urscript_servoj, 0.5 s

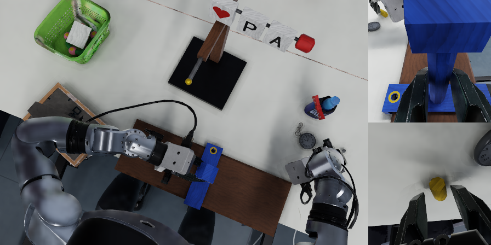R joints -46 -65 40 26 -62 -33 54, 336 -333 18, 38 -38 -84, 72 70 0, 31. L joints -50 53 -64 -32 -51 19 -16, 181 -65 82, 0 -93 -37, -100 0 0, 20. Camera 133 -37 833, 18 7 -98, 37 -93 0
servoj([-0.8110, -1.1279, 0.6920, 0.4569, -1.0758, -0.5777, 0.9416]) # right
rq_move(159) # right
servoj([-0.8710, 0.9302, -1.1202, -0.5514, -0.8851, 0.3275, -0.2808]) # left
rq_move(193) # left

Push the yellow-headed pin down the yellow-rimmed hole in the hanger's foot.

servoj([-0.8234, -1.1099, 0.7075, 0.4920, -1.0963, -0.5910, 0.9157]) # right
rq_move(255) # right
rq_move(255) # left
